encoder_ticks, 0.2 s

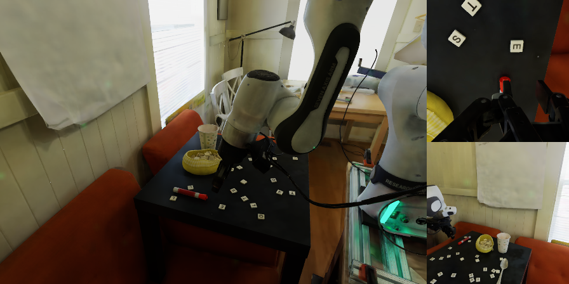R joints 42 11 -22 -154 -12 182 27, 447 174 85, 29 4 -96, -14 99 0, 34. Camera 206 666 520, 41 -78 -47, -88 -47 1
2531,2178,1803,297,1909,4114,2354,34

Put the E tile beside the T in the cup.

2338,2199,2008,380,2061,3909,2197,34
